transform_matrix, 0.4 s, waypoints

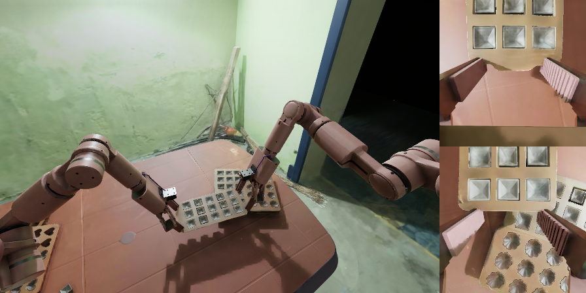R 513 -70 70, -14 37 -92, 94 33 -1, 69. L 445 127 69, 13 -40 -91, -95 -31 1, 70. Base. Camera 53 1 618, 81 0 -58, 0 -100 0
right matrix: -0.299 0.944 -0.137 0.513 0.870 0.328 0.368 -0.070 0.392 -0.009 -0.920 0.070; gripper: 0.069
left matrix: 0.284 -0.950 0.126 0.445 -0.862 -0.311 -0.401 0.127 0.420 0.005 -0.907 0.069; gripper: 0.070
base: 0.000 0.000 0.000

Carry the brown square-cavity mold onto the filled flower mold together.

right matrix: -0.301 0.944 -0.138 0.513 0.869 0.331 0.367 -0.070 0.392 -0.010 -0.920 0.070
left matrix: 0.284 -0.951 0.126 0.445 -0.863 -0.311 -0.399 0.127 0.419 0.004 -0.908 0.069; gripper: 0.069
base: 0.008 -0.006 -0.041
